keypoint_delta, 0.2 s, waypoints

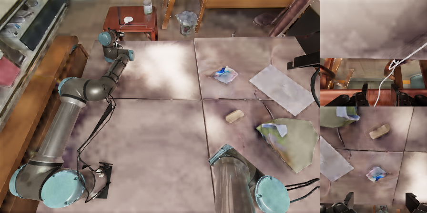R 441 308 283, 4 86 50, -100 4 0, 88. L -357 707 1024, 4 48 88, -100 0 5, 44. Camera 756, -1 90 43, 100 1 0

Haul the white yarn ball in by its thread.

L501501502530500498465500502
